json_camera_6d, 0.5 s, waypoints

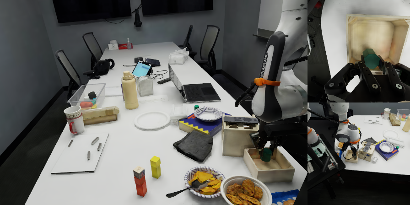R 448 200 828, 10 91 41, -100 9 4, 37. Camera 625, -8 -90 -42
{"arm": {"position": [0.448, 0.200, 0.828], "rotation": [0.001, 0.412, -0.911, -0.995, 0.089, 0.039], "gripper": 0.037}}

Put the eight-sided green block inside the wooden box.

{"arm": {"position": [0.441, 0.213, 0.836], "rotation": [-0.015, 0.422, -0.906, -0.996, 0.068, 0.049], "gripper": 0.000}}
